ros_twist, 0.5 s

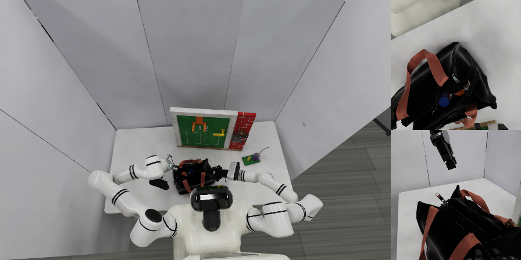R 295 -34 181, 30 81 -50, 94 -35 1, 18. L 316 167 268, 31 -15 -94, 42 91 0, 26. Camera -85 50 1371, 49 -1 -87, -6 -100 -2

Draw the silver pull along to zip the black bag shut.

right_twist: {linear: {x: -0.014, y: -0.021, z: -0.008}, angular: {x: 0.00, y: 0.00, z: 0.00}}
right_gripper: {position: 0.000}
left_twist: {linear: {x: 0.000, y: -0.021, z: -0.008}, angular: {x: 0.00, y: 0.00, z: 0.00}}
left_gripper: {position: 0.026}
